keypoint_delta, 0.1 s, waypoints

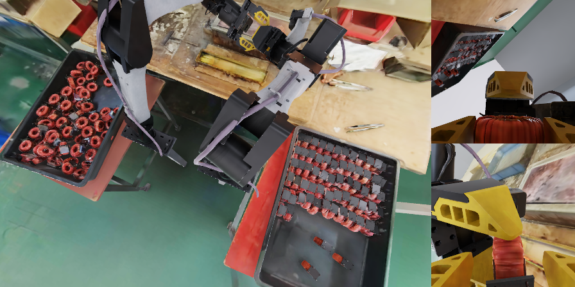R 135 416 435, -47 27 84, 70 70 17, 54. L 126 420 445, 82 32 -47, 55 -65 53, 50. Camera 654, -1 96 26, 100 1 0

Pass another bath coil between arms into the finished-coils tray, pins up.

R497502502503506500497500497 L500500500476528477523473522
